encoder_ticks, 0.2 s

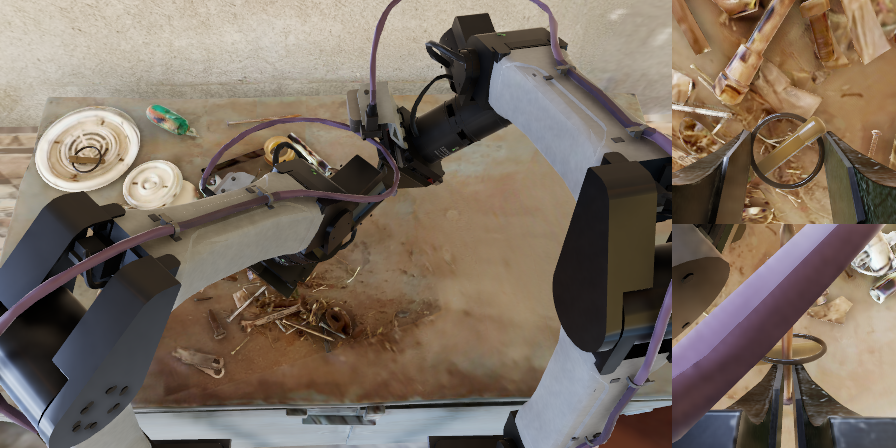R joints 9 110 86 -64 -49 -86, 347 -71 114, -8 75 -66, 100 10 0, 5. L joints -42 106 67 -54 -30 -100, 267 62 25, 29 41 -86, 83 -55 2, 46. Camera 6 -6 692, 44 -1 -90, -1 -100 0
2147,3296,3032,1325,1491,1074,5,1567,3258,2807,1431,1706,911,46

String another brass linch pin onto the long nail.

2147,3295,3030,1326,1491,1077,0,1607,3199,2896,1311,1776,923,30
